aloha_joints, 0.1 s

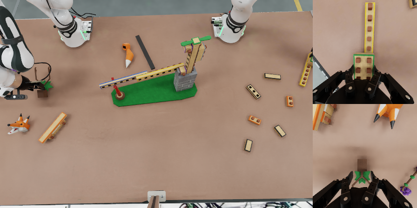R joints -15 7 -3 -141 -3 137 -17, 400 -667 77, -20 1 -98, 3 -100 -1, 62. L joints 38 23 26 -129 -19 149 109, 219 1019 40, 0 0 -100, -51 -86 0, 64. Camera 867 30 1046, -34 -1 -94, 2 100 -2
[0.658, 0.399, 0.449, -2.252, -0.339, 2.605, 1.910, 0.71, -0.267, 0.120, -0.046, -2.464, -0.053, 2.388, -0.291, 0.69]

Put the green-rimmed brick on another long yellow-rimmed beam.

[0.658, 0.455, 0.441, -2.245, -0.340, 2.623, 1.901, 0.26, -0.267, 0.120, -0.046, -2.464, -0.053, 2.388, -0.291, 0.69]
